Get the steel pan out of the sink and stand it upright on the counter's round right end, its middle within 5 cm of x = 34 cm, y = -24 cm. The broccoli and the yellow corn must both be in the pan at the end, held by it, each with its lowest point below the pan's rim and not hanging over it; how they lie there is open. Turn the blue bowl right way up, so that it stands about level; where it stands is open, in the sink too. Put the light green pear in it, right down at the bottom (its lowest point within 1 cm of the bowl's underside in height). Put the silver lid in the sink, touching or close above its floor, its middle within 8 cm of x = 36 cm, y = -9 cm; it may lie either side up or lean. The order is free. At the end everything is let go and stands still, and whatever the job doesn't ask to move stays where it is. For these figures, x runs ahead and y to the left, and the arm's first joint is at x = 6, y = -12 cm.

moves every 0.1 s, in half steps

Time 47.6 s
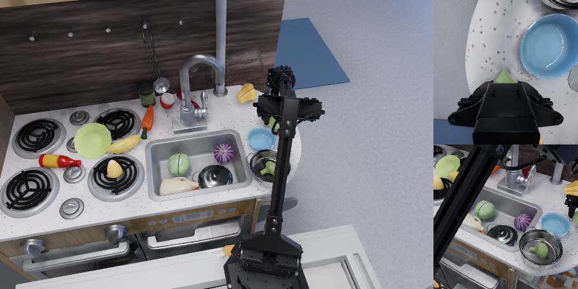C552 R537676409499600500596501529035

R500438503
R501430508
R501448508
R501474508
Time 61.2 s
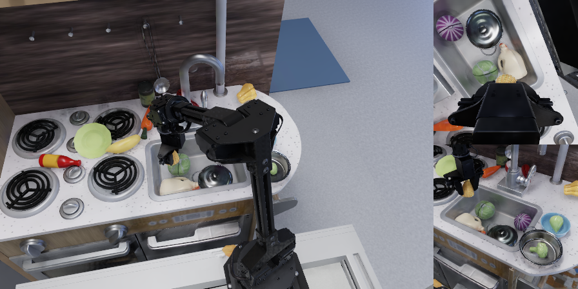C552 R472662368500600500528500596030

R580500506
R580500506
R580500506
R580500506500506500500
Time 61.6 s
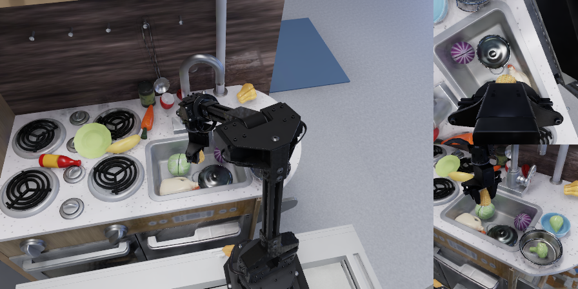C552 R489661369501600499528500596030

R578502505500506500500
R578502505
R580500503
R580500503502506501500
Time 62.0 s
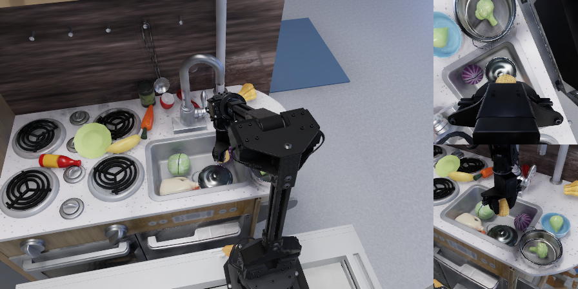C552 R504661370501600499528501596030

R578500505502508501500
R580502503502508501500
R580502503
R578506502
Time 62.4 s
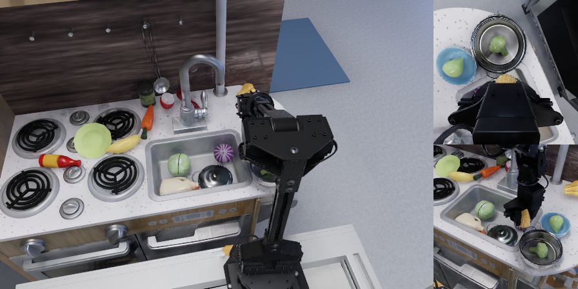C552 R519661371501600499529500596030

R580508503499506502500
R550508501499506502500
R521530500499506502500
R508552499
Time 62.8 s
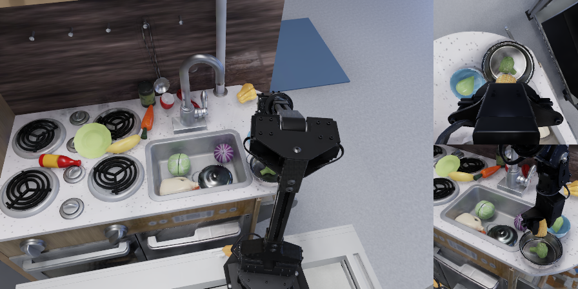C552 R527662372502600502531497595030

R501556498
R498552493
R501546493
R504544493
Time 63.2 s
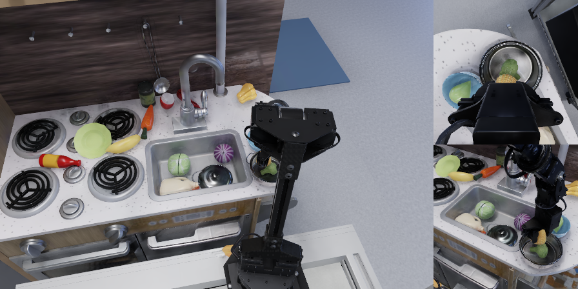C552 R528669372502600503531497595030

R505530491497502503514
R502524486495502503509
R502522483490502502500
R500510494
